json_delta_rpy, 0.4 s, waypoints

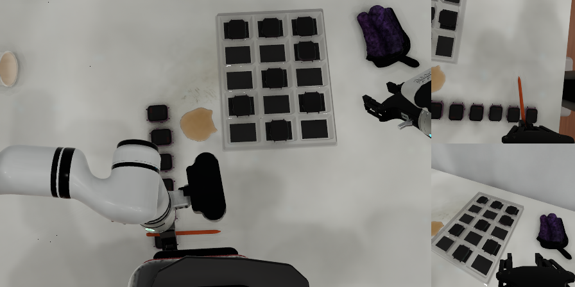R 382 -327 129, 56 26 -79, 43 -90 0, 45. L 161 69 104, -10 4 -99, -99 -8 10, 6. Camera 96 -9 1033, 23 -1 -97, -6 -100 0

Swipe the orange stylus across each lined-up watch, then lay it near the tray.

{"right": {"position": {"x": -0.3, "y": 0.2, "z": -0.2}, "rotation": {"roll": 0.0, "pitch": 0.0, "yaw": 0.1}}, "left": {"position": {"x": 73.0, "y": -142.5, "z": -44.9}, "rotation": {"roll": -24.2, "pitch": -6.1, "yaw": -2.4}, "grip": 0.00}}
